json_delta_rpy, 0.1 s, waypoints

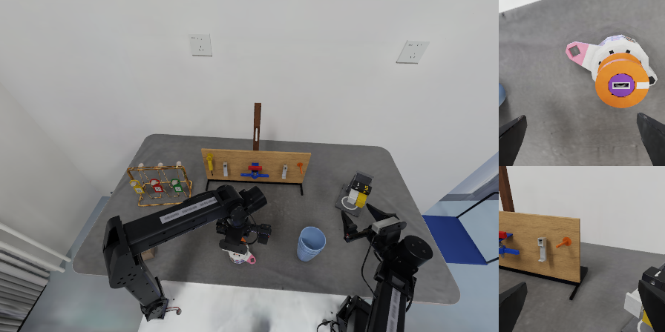R 277 -321 237, 93 35 -10, 35 -94 0, 90. L 198 24 160, 4 -19 -98, 23 96 -17, 90. Camera -101 2 845, 67 4 -75, 7 -100 1

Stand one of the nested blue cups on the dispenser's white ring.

{"right": {"position": {"x": 0.4, "y": 0.2, "z": -0.6}, "rotation": {"roll": 0.0, "pitch": 0.0, "yaw": 0.1}, "grip": 0.99}, "left": {"position": {"x": 3.2, "y": -31.4, "z": 11.4}, "rotation": {"roll": -9.4, "pitch": 6.4, "yaw": 20.6}}}
